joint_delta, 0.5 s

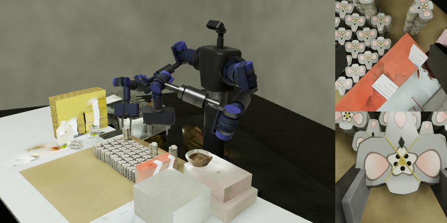R joints 156 -83 -123 -58 48 94 -23, 580 -17 136, 13 34 -93, 92 -39 -2, 40. L joints 17 32 -30 -90 -107 94 65, 487 381 269, -18 -40 -90, -91 41 0, 65. Camera 942 1735 904, -32 -88 -34, -94 34 0

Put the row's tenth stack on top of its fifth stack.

R550390405534486461666494 L500500500500500500500501
